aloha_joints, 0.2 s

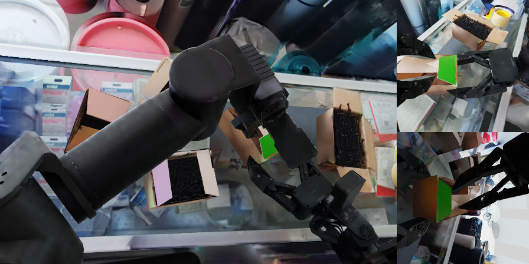R joints 36 -22 3 -106 -9 -4 16, 338 -198 30, 81 41 -42, 45 -89 0, 75. L joints -40 9 -60 -84 -44 -11 -69, 377 -176 89, 2 -51 -86, -41 78 -47, 36. Camera 163 204 753, 27 -33 -90, -10 -94 31
[-0.690, 0.155, -1.052, -1.465, -0.764, -0.183, -1.197, 0.35, 0.621, -0.387, 0.051, -1.858, -0.164, -0.068, 0.286, 0.72]

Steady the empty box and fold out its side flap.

[-0.708, 0.127, -1.059, -1.421, -0.766, -0.192, -1.188, 0.34, 0.621, -0.387, 0.051, -1.858, -0.164, -0.068, 0.286, 0.66]
